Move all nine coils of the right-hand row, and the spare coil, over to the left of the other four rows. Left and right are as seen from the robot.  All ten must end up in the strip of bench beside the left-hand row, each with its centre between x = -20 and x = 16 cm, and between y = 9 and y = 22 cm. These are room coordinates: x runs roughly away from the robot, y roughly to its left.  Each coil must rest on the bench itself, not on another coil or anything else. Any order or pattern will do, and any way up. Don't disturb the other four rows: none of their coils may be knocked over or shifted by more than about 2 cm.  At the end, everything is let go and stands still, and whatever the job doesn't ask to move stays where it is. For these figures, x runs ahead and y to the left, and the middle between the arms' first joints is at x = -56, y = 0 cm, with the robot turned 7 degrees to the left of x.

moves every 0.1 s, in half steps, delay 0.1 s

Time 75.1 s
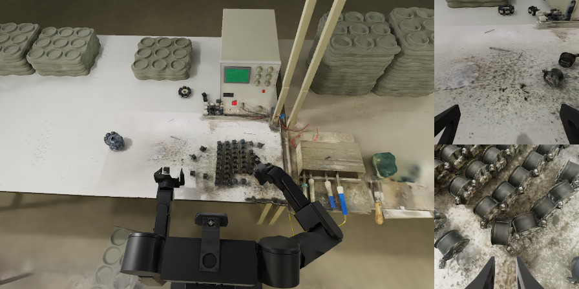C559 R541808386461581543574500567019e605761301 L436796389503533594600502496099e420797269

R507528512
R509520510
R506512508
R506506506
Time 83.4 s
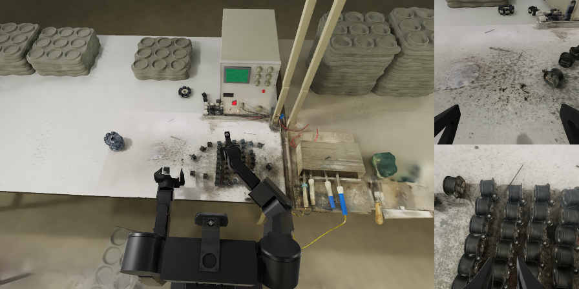C559 R512798409491584554598500518021e569768328 L436796389503533594600502496099e420797269

R610478416508506504500
R612484412506508502500
R604490417504506502500
R594492425504506502500
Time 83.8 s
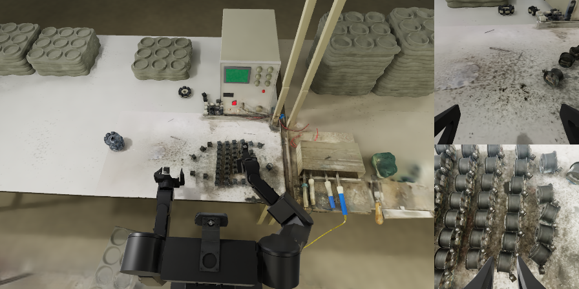C559 R533798392493583555599500512021e586771313 L436796389503533594600502496099e420797269

R560512459504504502500
R527532487
R504534504
R502532506
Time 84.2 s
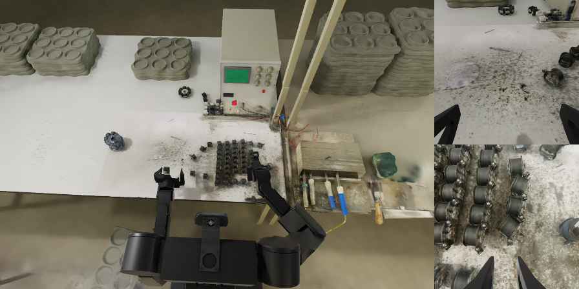C559 R541803388495582557599499511021e594771304 L436796389503533594600502496099e420797269

R496514504
R492502500
R496498498
R496498498
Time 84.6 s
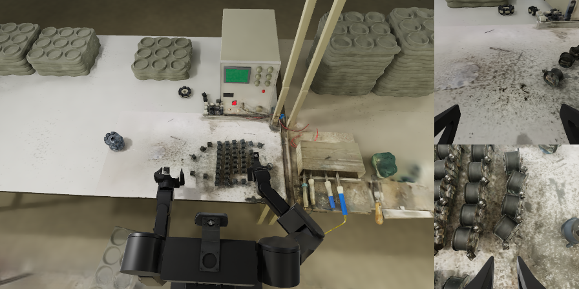C559 R542806389495582557599499510021e593772304 L436796389503533594600502496099e420797269

R496496498
R496496498
R496496498
R496496498
R496496500
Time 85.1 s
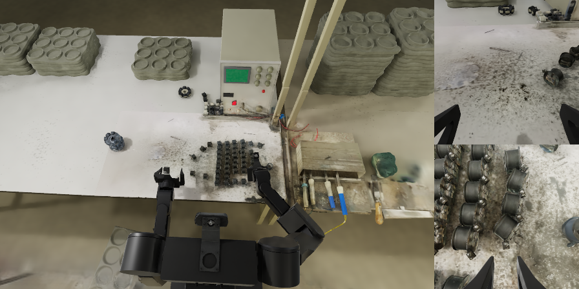C559 R542806389495583556599499510021e593772304 L436796389503533594600502496099e420797269

R496496500
R496496500
R498496500
R498496500
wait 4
R500512508
R501524514
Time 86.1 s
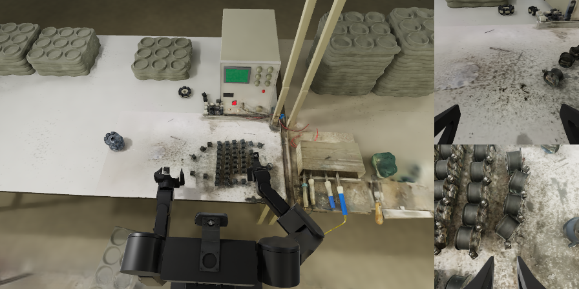C559 R540805389493582557599500511021e592773304 L436796389503533594600502496099e420797269

R505536516
R511540513
R513534509
R510526505
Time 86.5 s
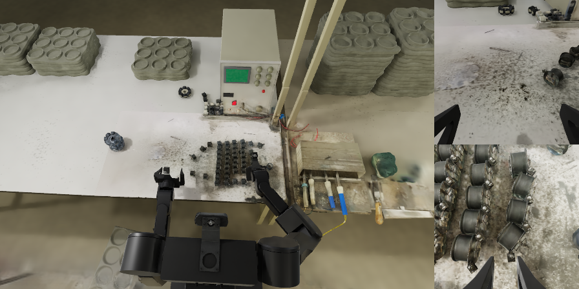C559 R540810392493581558599501511021e591773304 L436796389503533594600502496099e420797269

R508518502
R508514500
R506512500
R506512500
